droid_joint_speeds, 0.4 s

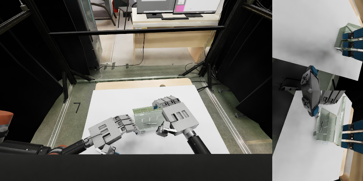R joints 116 -83 -4 105 -60 -78 -98, 384 -123 132, 3 7 -100, -97 25 -1, 105, tips -101 -46 146, -141 -171 142, -113 -188 139, -83 -203 138. L joints -125 -71 15 92 -97 38 -125, 300 79 65, -4 -8 -100, 89 -46 0, 116, tips -103 43 145, -140 179 140, -112 197 138, -81 210 137. Torso joints 453. Base. Head 0 50. Camera 129 -1 701, 64 1 -77, 0 -100 -1

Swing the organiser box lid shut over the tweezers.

[-0.21, 0.04, 0.04, -0.05, -0.21, 0.09, 0.04, 0.26, 0.000, 0.000, 0.000, 0.000, 0.000, 0.000, 0.000, 0.000, 0.000, 0.000, 0.000, 0.000, -0.01, 0.10, 0.04, 0.11, 0.02, 0.03, 0.01, 0.20, 0.000, 0.000, 0.000, 0.000, 0.000, 0.000, 0.000, 0.000, 0.000, 0.000, 0.000, 0.000, 0.000, 0.000, 0.000, 0.000, 0.00, 0.00]
